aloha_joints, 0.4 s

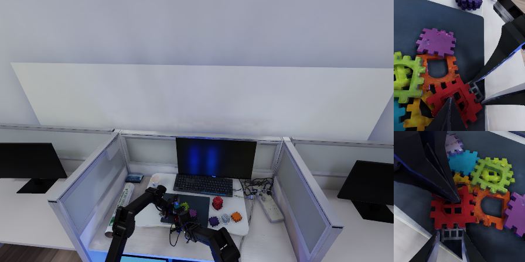R joints 40 113 70 4 5 3, 414 26 70, 63 42 -66, 56 -83 0, 27. L joints -13 135 117 -58 48 57, 456 55 80, -7 -77 -64, -96 -12 25, 0. Camera -268 -144 1121, 86 9 -50, 10 -99 0
[-0.225, 2.362, 2.044, -1.017, 0.843, 1.002, 0.00, 0.695, 1.966, 1.215, 0.070, 0.095, 0.057, 0.31]

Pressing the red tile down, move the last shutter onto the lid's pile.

[-0.226, 2.368, 2.056, -1.032, 0.825, 1.002, 0.00, 0.700, 1.887, 1.124, 0.062, 0.093, 0.060, 0.22]
